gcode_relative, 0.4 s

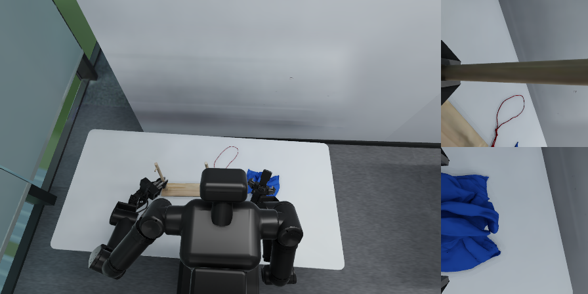R 305 -217 148, 62 -24 -74, -35 -94 0, 107. L 294 327 141, 73 -55 -42, -60 -80 -1, 15. Camera -176 -1 1504, 46 2 -89, 5 -100 0

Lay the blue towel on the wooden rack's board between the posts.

T1 G91 G1 X27.6 Y-8.6 Z-27.2 A0.3 B0.0 C0.0 S106.6
T2 G91 G1 X0.4 Y-0.5 Z0.2 A0.0 B0.0 C0.0 S0.0
